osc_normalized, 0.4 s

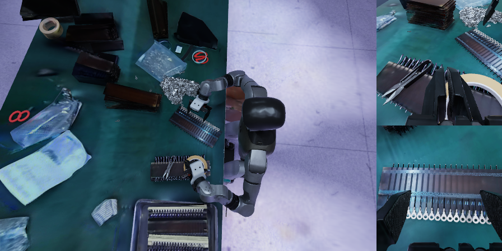R 247 -97 90, 24 65 -73, 91 -42 -7, 81. L 271 146 197, 54 -71 -45, -84 -51 -21, 2. Camera 243 301 1208, 3 -30 -95, -100 -10 -1

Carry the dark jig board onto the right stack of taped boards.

[-0.092, -0.273, -0.288, -0.041, 0.027, -0.070, -1.00, 0.133, -0.297, -0.054, 0.264, -0.006, -0.293, 1.00]
